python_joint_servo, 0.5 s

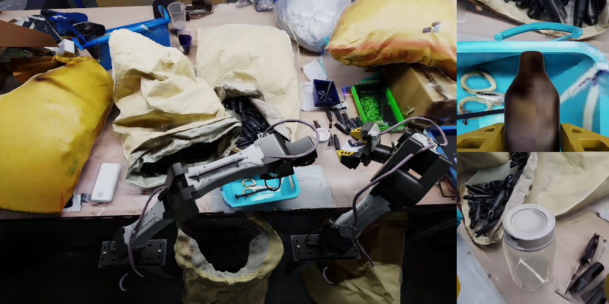R joints -47 104 66 -67 -68 -105, 306 -408 143, 61 71 -35, 76 -65 -1, 93. L joints -71 137 140 -81 -19 -76, 219 -146 148, 38 -7 -92, 11 -99 12, 33. Camera -163 -10 926, 50 0 -87, -3 -100 -2
right.servo_j([-0.816, 1.820, 1.157, -1.167, -1.190, -1.835])
right.gripper.move(0.093)
left.servo_j([-1.236, 2.395, 2.439, -1.411, -0.337, -1.330])
left.gripper.move(0.033)

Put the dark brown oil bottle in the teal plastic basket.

right.gripper.move(0.094)
left.servo_j([-1.224, 2.271, 2.077, -1.102, -0.290, -1.300])
left.gripper.move(0.000)
